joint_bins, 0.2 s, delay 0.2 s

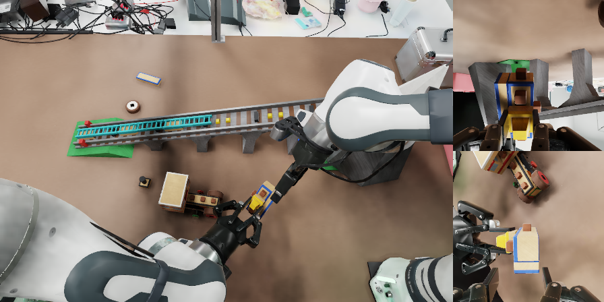R joints 81 -14 -36 -148 36 127 -28, 205 -157 201, -45 38 -81, 59 -54 -59, 56. L joints -69 19 -17 -133 125 124 27, 182 -93 165, 70 -63 -32, 66 75 -3, 31. Camera -1 -5 847, 45 -3 -89, 0 -100 3

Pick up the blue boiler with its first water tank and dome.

128 129 128 128 129 129 127 162 128 128 128 128 128 128 128 0
